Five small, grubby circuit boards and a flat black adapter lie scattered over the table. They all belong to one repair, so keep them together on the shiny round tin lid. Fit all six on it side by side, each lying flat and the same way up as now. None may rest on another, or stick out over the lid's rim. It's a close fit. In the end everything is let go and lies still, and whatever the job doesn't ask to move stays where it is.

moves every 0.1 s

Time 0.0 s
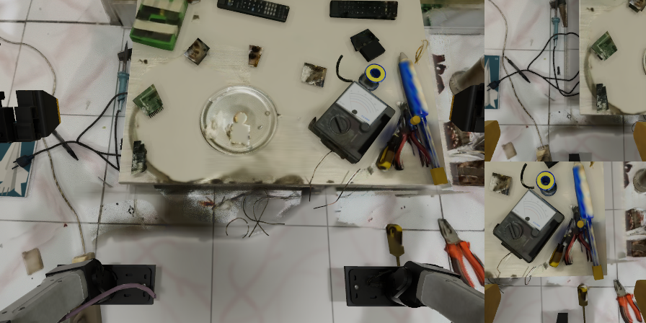C576 R594614298498589545600503499094 L419612298503588547600498498094

L509504506500501500468
L517509511501501500468
L525514518502501500485
L529516520
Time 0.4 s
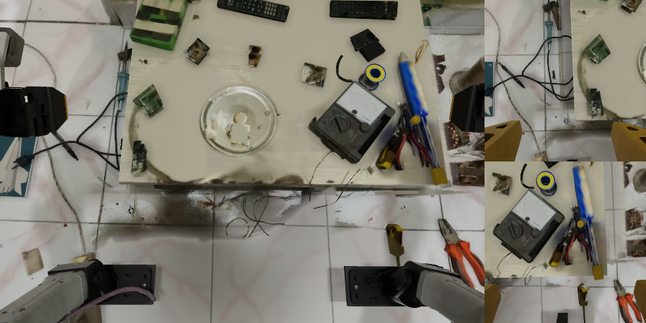C576 R594614298498589545600503499094 L426616302504588548600498494063

L530516521502499500500
L529517522
L528518521501497500500
L528518521501497500500
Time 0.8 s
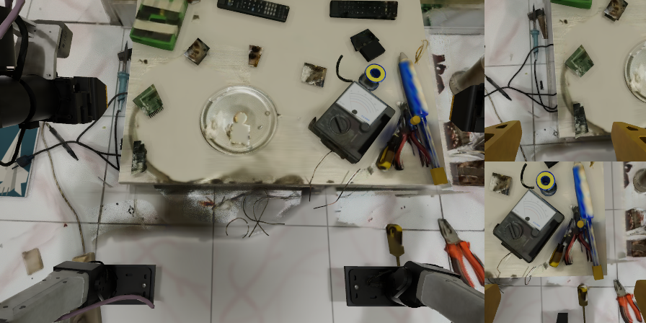C576 R594614298498589545600503499094 L437622310506586550600498491063

L528518522501498500500
L529518522502498500500
L529518522
L529517521501498501500
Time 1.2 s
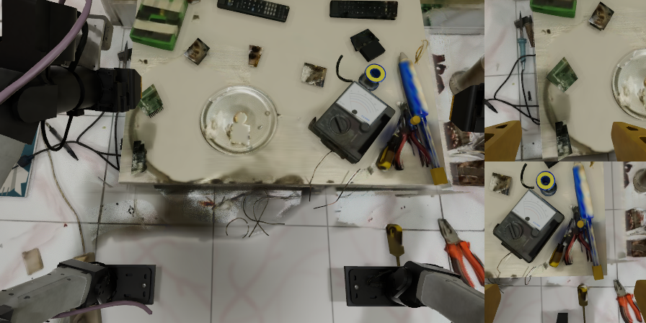C576 R594614298498589545600503499094 L448628317507586551599498489063

L529517522502498501500
L529517523502499500500
L529517522502499500500
L530517522502499500500
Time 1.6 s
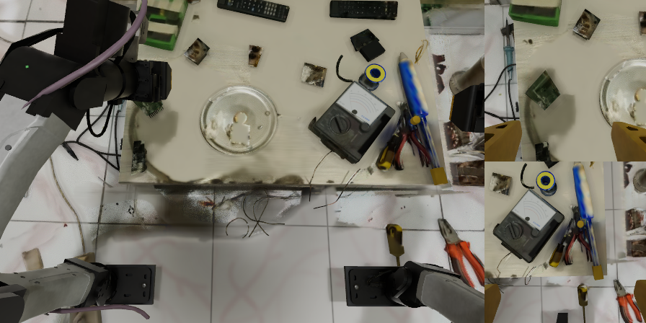C576 R594614298498589545600503499094 L459635324508585552599499488063

L531515523503499500500
L531513524504499500500
L532510526504500500500
L533506528505500499500
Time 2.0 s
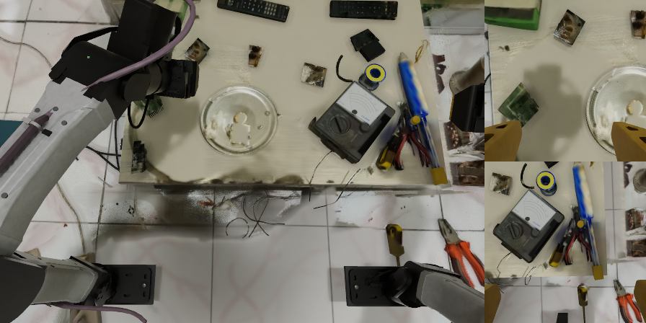C576 R594614298498589545600503499094 L469643330507586551599500486063

L534503529506500499500
L534503529506500499500
L534503529506500499500
L535505529506500498500
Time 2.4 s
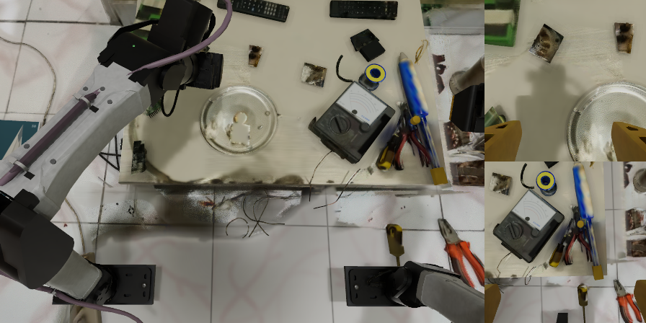C576 R594614298498589545600503499094 L480649338508584553599500484063

L536505529506500498500
L536505528506500498500
L536505529506500498500
L536505529506500499500
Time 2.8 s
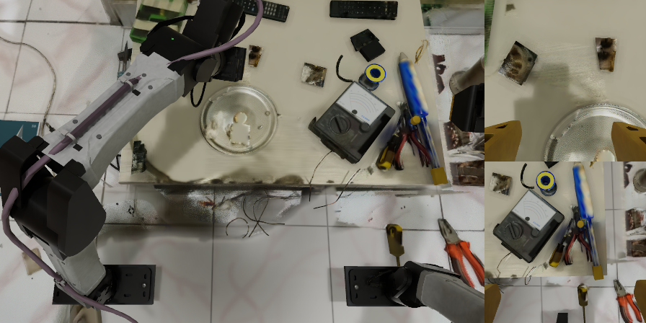C576 R594614298498589545600503499094 L491655345510583554598500482063

L536505529506501499500
L534507527506501498500
L530509525506501498500
L525508522505500498500
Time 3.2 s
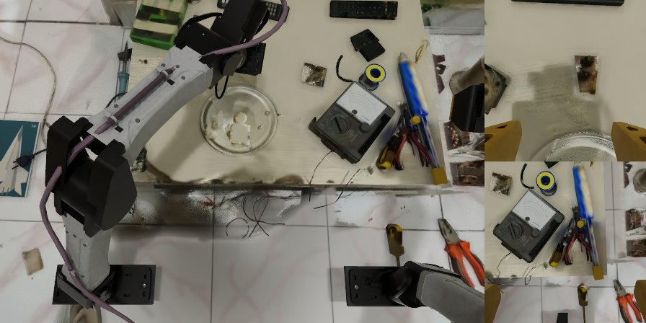C576 R594614298498589545600503499094 L501661352511582556598500480063

L521505520505500499500
L517499516505500499500
L513499513505500498500
L511499512505500498500
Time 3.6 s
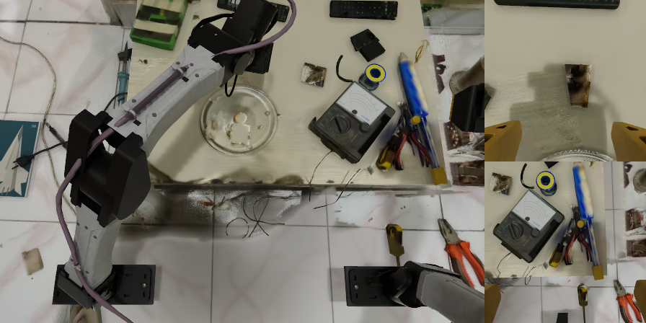C576 R594614298498589545600503499094 L504664355512581557598500479063

L510501511504500499500
L509503509
L510502509503500499500
L510500510504500499500
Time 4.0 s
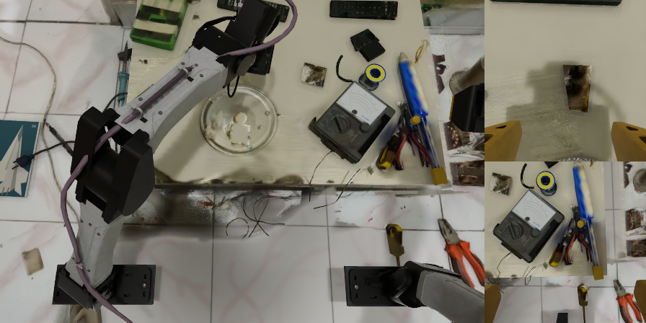C576 R594614298498589545600503499094 L505668356511581557598501479063

L510498510504500498500
L509498510504500498500
L509496508504500499500
L508494507504500499500
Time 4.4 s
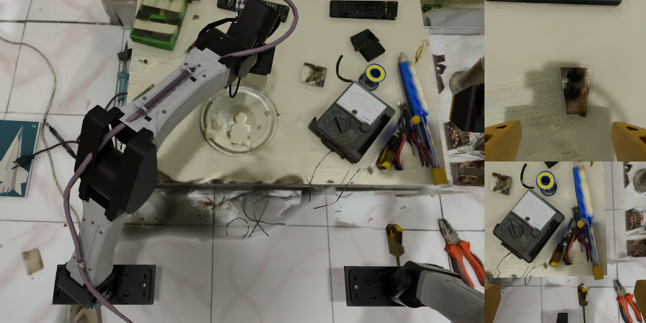C576 R594614298498589545600503499094 L506669357511581557598501479063

L507493507504500499500
L507492507504500498500
L507492507504500499500
L506493506503500499500
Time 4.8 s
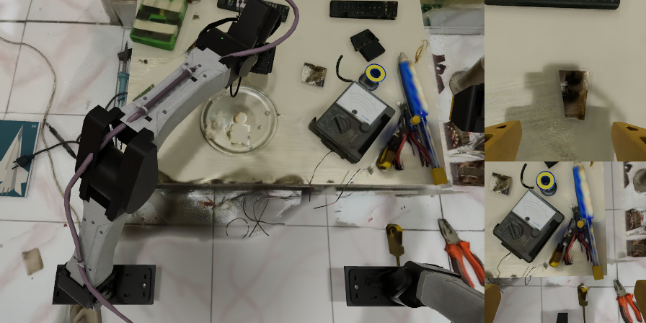C576 R594614298498589545600503499094 L506669358512580558598500479063

L505494505
L503497503
L501499502
hold
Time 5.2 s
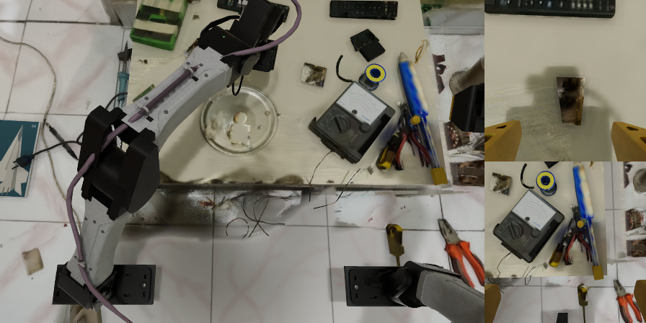C576 R594614298498589545600503499094 L507668359512579560598500479063

hold
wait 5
L501508503
L502516507500499500500
L502526510
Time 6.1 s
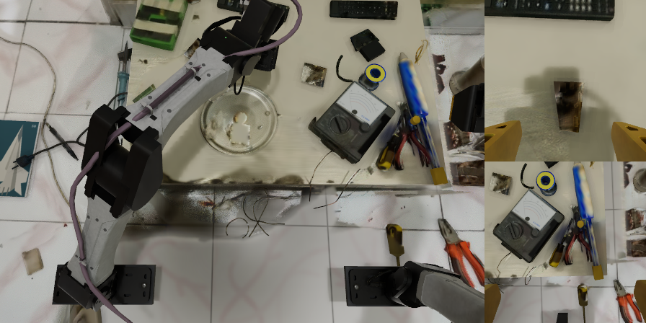C576 R594614298498589545600503499094 L509670361513579561598500479063

L500529511499498500500
L498521508
L498515508
L500510509
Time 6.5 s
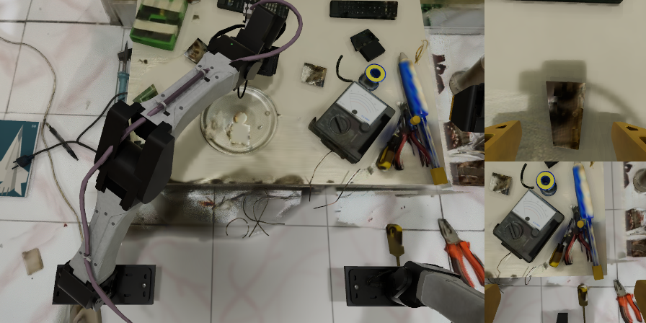C576 R594614298498589545600503499094 L510678362512579560598500479063

L500510510
L499512507
L498509505
L497507506
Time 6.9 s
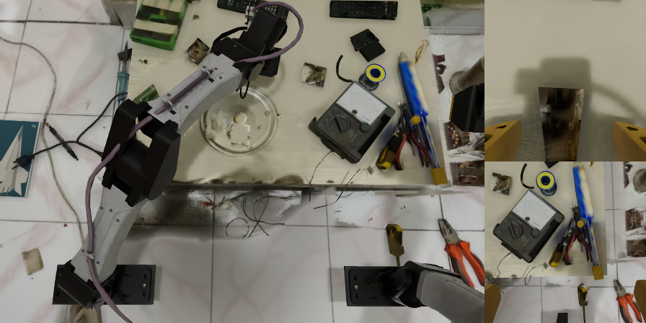C576 R594614298498589545600503499094 L511682364512579560598501479063

L498505507
L498506507
L497509507
L496508506
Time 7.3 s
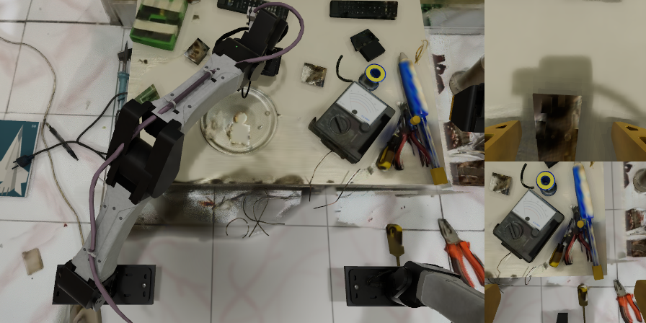C576 R594614298498589545600503499094 L512684365512579560598500479063

L495505505
L495501504
L495499504
L495499504
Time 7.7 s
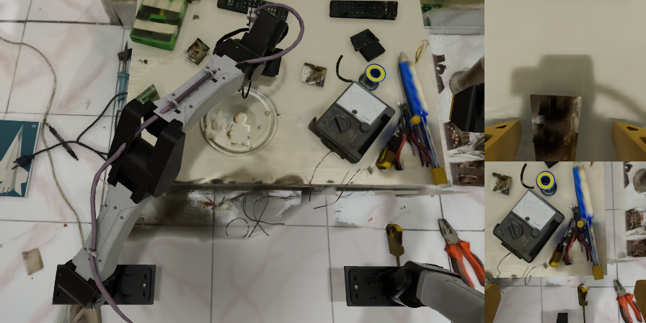C576 R594614298498589545600503499094 L512684365512579560598500479063

L495500503
L495500503
L497500502
hold
